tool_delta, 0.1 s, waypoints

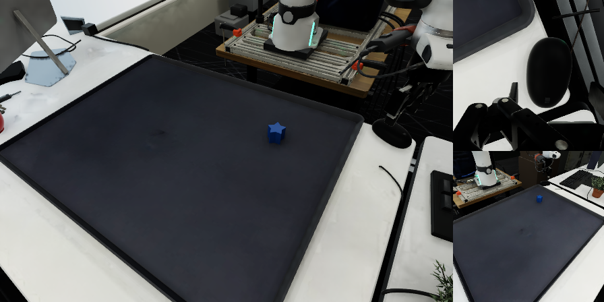R 386 425 460, -1 100 0, 86 1 51, 78. Camera 488, -5 75 66, 100 6 0

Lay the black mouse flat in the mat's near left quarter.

R499500520499501506499
